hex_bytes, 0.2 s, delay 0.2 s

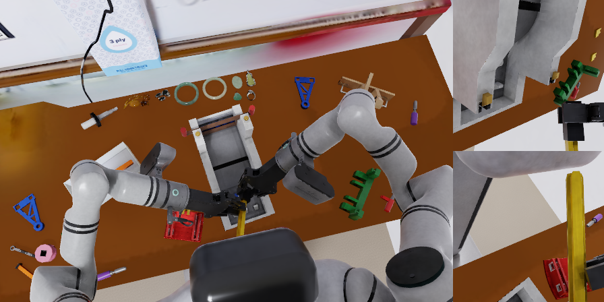R 45 818 116, -57 74 -34, -81 -46 35, 22. L 22 787 74, 82 56 -10, 56 -75 35, 20. Camera 975, 0 97 25, 100 0 0

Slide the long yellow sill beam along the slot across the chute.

78177476F83B7B5898FFF8C58048198C0841A46AEA
